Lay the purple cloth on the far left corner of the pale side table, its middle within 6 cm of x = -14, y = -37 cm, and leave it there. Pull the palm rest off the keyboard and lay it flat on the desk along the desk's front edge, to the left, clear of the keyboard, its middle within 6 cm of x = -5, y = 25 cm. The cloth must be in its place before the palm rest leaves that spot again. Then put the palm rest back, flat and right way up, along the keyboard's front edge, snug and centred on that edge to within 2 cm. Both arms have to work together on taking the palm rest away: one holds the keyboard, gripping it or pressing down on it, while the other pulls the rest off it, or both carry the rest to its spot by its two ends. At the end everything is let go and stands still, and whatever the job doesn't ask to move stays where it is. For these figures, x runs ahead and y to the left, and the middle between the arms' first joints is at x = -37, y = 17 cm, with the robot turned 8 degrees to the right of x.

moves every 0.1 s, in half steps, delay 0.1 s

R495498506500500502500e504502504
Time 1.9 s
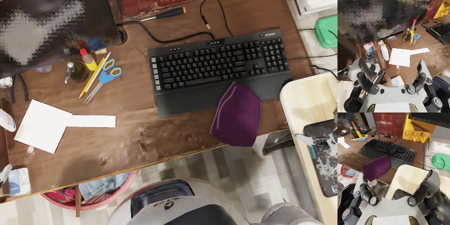C578 R598725301442525578580496560127e611713177 L381720271515526595599502484126e424739170

R482494518501498508500e511508515
R462488539503494514500e523518532
R441484555500492522500e533524551
R423480567497490528500e540528568
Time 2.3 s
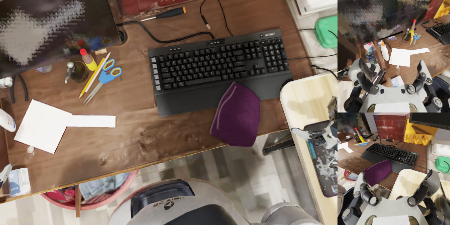C578 R593723306439520577579502562126e614715182 L381720271515526595599502484126e424739170

R403478571493484529500e544528585
R385478572487480531500e549522601
R369482566479478528500e548512613
R358490553472476521500e545500623
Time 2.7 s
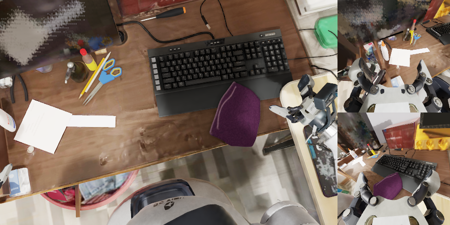C578 R573719321428511569569524568126e623719199 L381720271515526595599502484126e424739170

R354502538464474515500e540484628
R357518521457474504500e534466632
R369538502453474492500e528446627
R393556484448478481500e521428620
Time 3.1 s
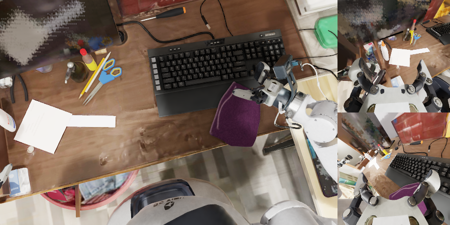C578 R545721329417522551555550567126e631714224 L381720271515526595599502484126e424739170

R428572473447486469500e512412606
R467582465446492459500e506398589
R508584461446500453500e499388572
R548578462451510449500e493382552
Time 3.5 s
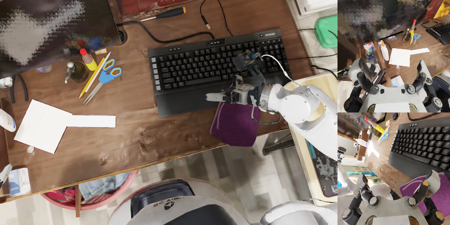C578 R532736323423557529563561548126e633696245 L381720271515526595599502484126e424739170

R576568461453518447500e487384535
R606554466457524448500e485388515
R613532470464528452500e482396502
R613516470470532459500e481408490
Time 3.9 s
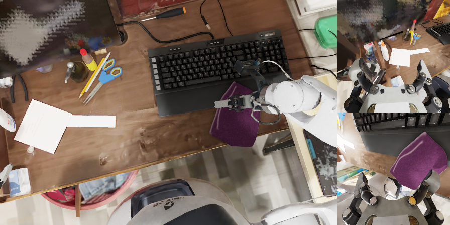C578 R548749315453587512587545518126e631673251 L381720271515526595599502484126e424739170

R603504472475530466500e481424484
R587496476481526472500e483440484
R566492482486522481500e487456487
R539494490493512489500e493476491
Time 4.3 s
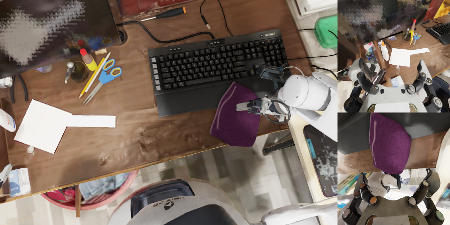C578 R567750309475597503597525493126e627659249 L381720271515526595599502484126e424739170

R516496498496504496500e496490496
R504498500
hold
hold
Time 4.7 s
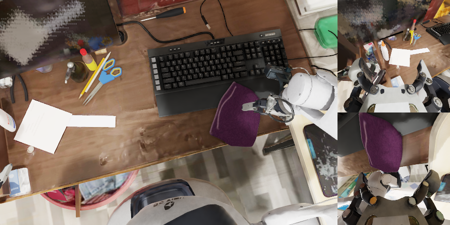C578 R571750308478598501597522489126e626656248 L381720271515526595599502484126e424739170

hold
R502514502500502500465
R502530502500504500465
R500538502500504500460
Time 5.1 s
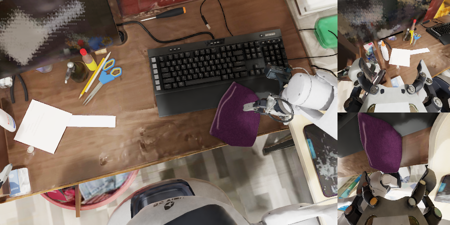C578 R571751308479598501597521488107e627657249 L381720271515526595599502484126e424739170

R500538500500504500460
R500536500500502500471
R500532500500500500487
R498526500
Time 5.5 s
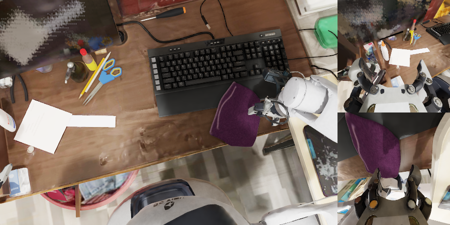C578 R571759308479598502597521486060e627661251 L381720271515526595599502484126e424739170

R498514500e495498508
R500512500e495496508
R502512500
R500514500
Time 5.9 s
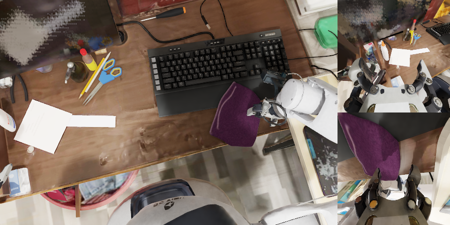C578 R571762308479598502597521486059e627662253 L381720271515526595599502484126e424739170

R500512500
R500512502
R500512502
R500510500
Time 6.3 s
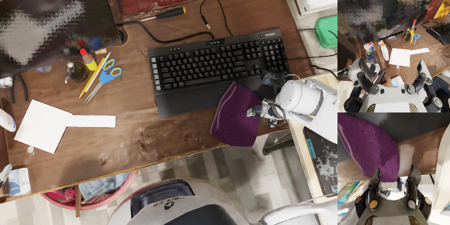C578 R571764308479598502597521486059e627663254 L381720271515526595599502484126e424739170

R498506500
hold
hold
hold
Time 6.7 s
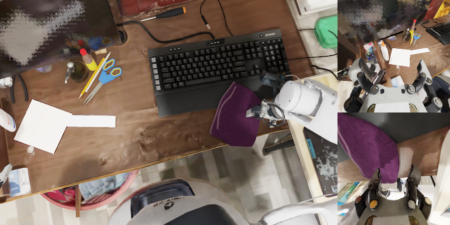C578 R571765308479598502597521486059e627664254 L381720271515526595599502484126e424739170

hold
R500504500
R500508500
R500508500
R500508502
R500510502
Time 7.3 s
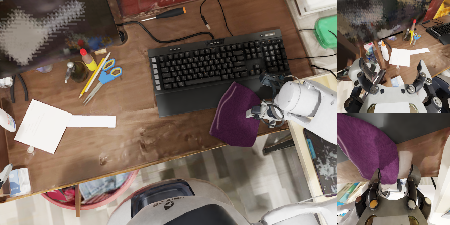C578 R571766308479598502597521486059e627665254 L381720271515526595599502484126e424739170

R500500500
R500500500
hold
hold
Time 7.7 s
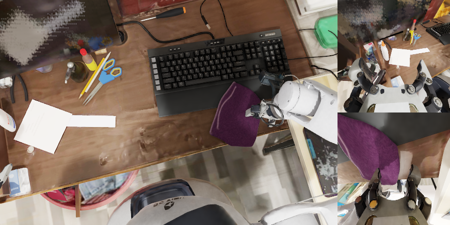C578 R571766309479598502597521486059e627665255 L381720271515526595599502484126e424739170

hold
R500502498500500500473
R500502498500500500473
R500500498500500500483
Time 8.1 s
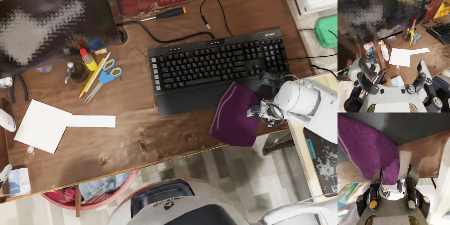C578 R571766309479598502597521486043e627665255 L381720271515526595599502484126e424739170

R500502498500500500495
hold
hold
hold
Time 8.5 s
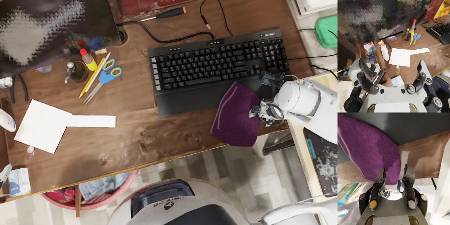C578 R571766309479598502597521486033e627665255 L381720271515526595599502484126e424739170

hold
R500502498500500500467
R500502498500500500467
R500504498498500500476
R500504496498500500487
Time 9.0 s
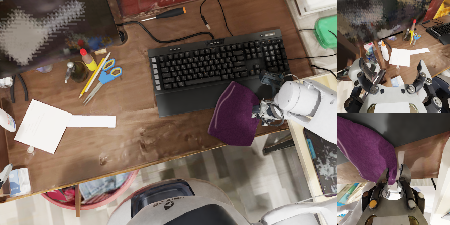C578 R571766309479598503597521486011e627665255 L381720271515526595599502484126e424739170

R500502498500500500491
R500502498500500500491
R500500498500500500491
hold
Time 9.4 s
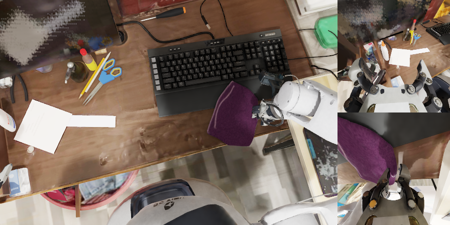C578 R571767309479598503597521486009e627665255 L381720271515526595599502484126e424739170

R500502498
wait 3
R498502498
hold
hold
R500500500
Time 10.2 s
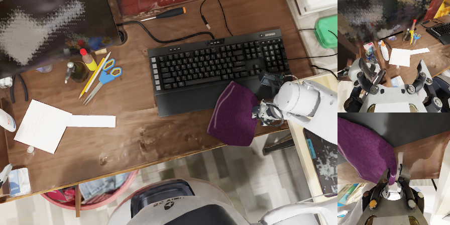C578 R571767309479598503597521486009e627665254 L381720271515526595599502484126e424739171

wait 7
R500476500502498500491 L527500517496504502487
R500452502506496499491 L551502531492508501487
R497438508508496499491 L567498540490510503491
R497458506506496499491 L544498526494506503500e483488488
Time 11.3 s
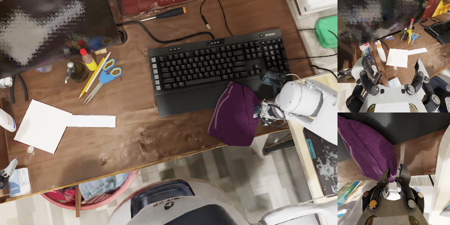C578 R571762309479598504597521488009e627662252 L387720274518530594598501481115e423739171

R501458506506496499491 L546496526496508504486e479486486
R502448504506496499491 L556506529490508503486
R501436508508496499491 L569502537490510503491
R501458506506496501491 L546498526494508501500
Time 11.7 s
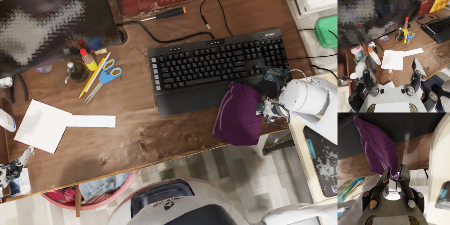C578 R571752309480598507597521492009e626657248 L396720280521536591597501477101e420738170

R505456507508496501491 L546496526494508501487e473490508
R511444507508494499491 L555500533490508503487e465486511
R513432511510492497491 L569498539489512505491
R509454509508496499491 L546498524494508503500
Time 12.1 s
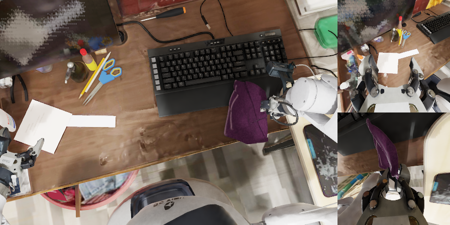C578 R572743310479597511598521497009e626652243 L406720286525542587596501472089e415736173

R519458510508494499491 L546498524496508502486
R531450509510490499491 L555500533492508503486
R539438516514492499491 L569498539490510503491e451476534
R527456511508496499491 L546496524494508503500e458474516
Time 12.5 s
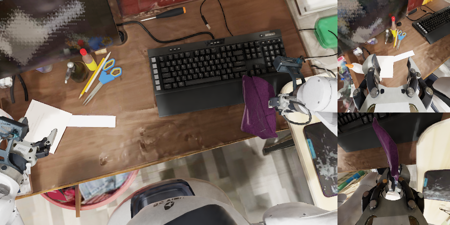C578 R576734311479597515598521504009e625648236 L416720292529547584595500467075e409735179

R535474509504494498491 L544502524494508503486
R548480506504490500491 L555504533492508503486
R560478508504490500491 L567504538490512503491
R540484506502494500491 L542500526494508501500e465474533
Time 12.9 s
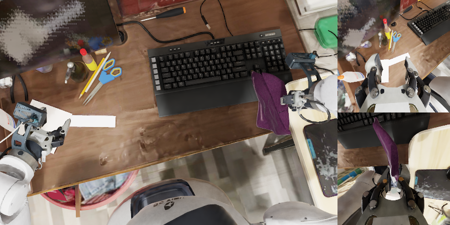C578 R583729312478596517597521512009e624646231 L427721298532552579593500462062e402731186

R546494506502494498491 L540502528496506502488e467472533
R560500504500490498491 L549510535492506503488
R572500505500490500491 L563510540492508503492
R548498504 L542504526496506502500
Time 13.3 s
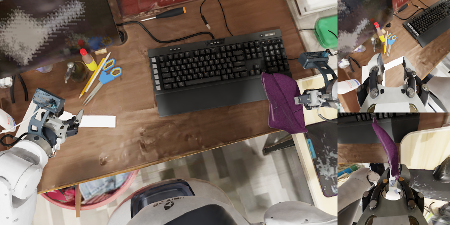C578 R593728313477596515596520519009e625647229 L436722304535556575591499458051e397727195

R542508506500496500491 L544504526498506502492e488484539
R550516507500492500491 L549510537496504502493e491484551
R560522508500494500491 L558514542496504504495
R540512506 L540508526
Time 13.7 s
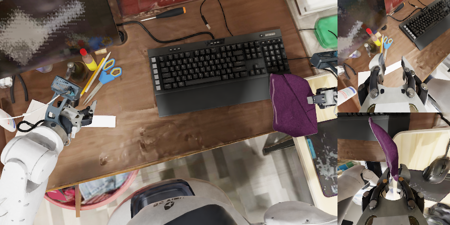C578 R603731314476596514595520525009e626648229 L445723311536559572590499456043e396725205

R533516507498500500491 L544508526498504500492
R537524510 L549514539498504502493e511494551
R543532508496502500491 L562518542496506502495e514492560
R529520507 L540510528
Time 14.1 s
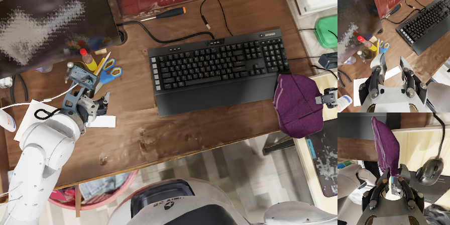C578 R610735315476596512594521526009e628651231 L454726317537560570589499454037e399726215

R529524509498502498491 L540510528498502500492
R535532511498500498491 L547516537498502502493
R539540512496500500491 L562518542496504502495
R525524508 L542510528e514488540
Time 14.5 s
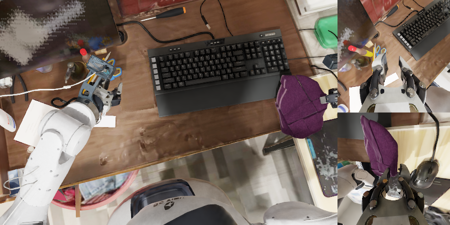C578 R617742317477597510595520525009e629655235 L463728324538562569588500452030e403725224

R525522508 L540510528496504502492e513486537
R531528511498500500491 L545516536498504504492
R535536511496502500491 L558518542496504502495
R523522508 L540512528
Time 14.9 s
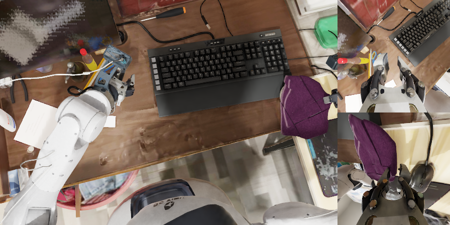C578 R622748318476597508595521525009e630659238 L472731331538564567587500450022e408724232

R515516507 L537510530498502500493
R513518507 L547514539498502502493
R515522507 L562518542496504502495
R511512507 L540510528
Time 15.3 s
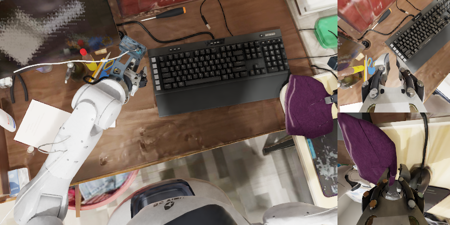C578 R625753319477597508595521524009e631662241 L481734338539566564586499449016e415723240

R506504505 L538510528498502502494
L547514539498502502494
L559516540498504502500
L538512528
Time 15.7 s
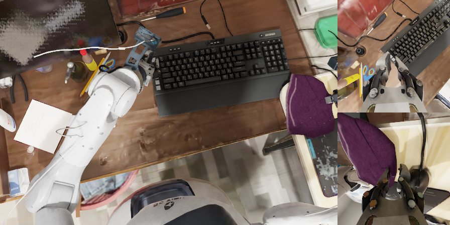C578 R626754320476597508595521524009e631664241 L490736345540567563585499448009e423721247

L530510523498502502492
L530508523498504502492
L530506521
L522506518
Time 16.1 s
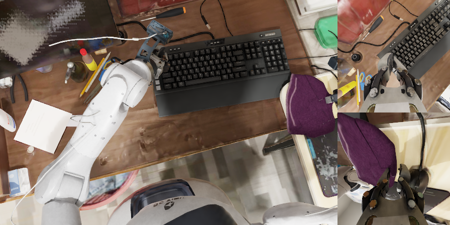C578 R626754320477597508595521524009e631664241 L497738349540568561584499446000e429718251

L519506514
L515504511
L513502509498502502500
L511502507
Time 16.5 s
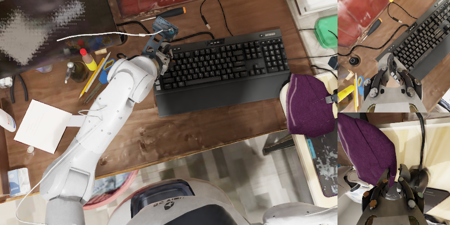C578 R626754320477597508595521524009e631664241 L500740352540569561584499446000e433717253

L511502507
L511504507
L511502507
L508500505
